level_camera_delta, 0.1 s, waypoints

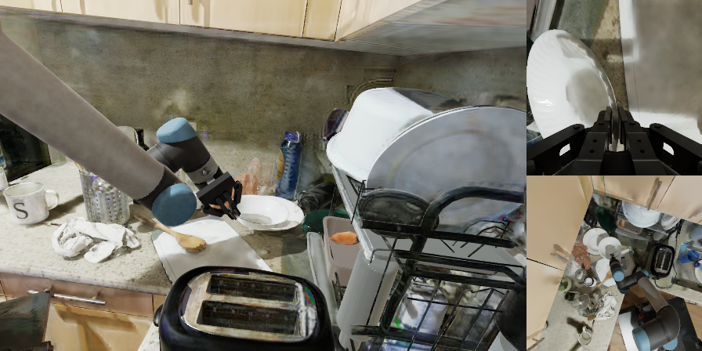R -43 402 659, 48 84 25, -75 54 -38, 6. Camera 519, 4 39 92, 99 -10 0

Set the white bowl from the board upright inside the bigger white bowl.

R540500600502500496494
